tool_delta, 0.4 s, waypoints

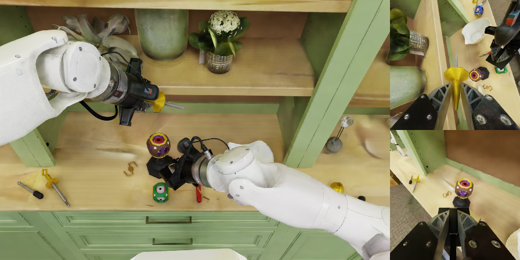R -39 719 473, -50 68 54, 74 1 67, 14. L -101 521 537, 34 76 55, -16 62 -77, 14. Camera 909, 2 76 65, 100 -2 0

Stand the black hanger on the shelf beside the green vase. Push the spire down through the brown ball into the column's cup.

R564565422474505521486 L470525512493502553486
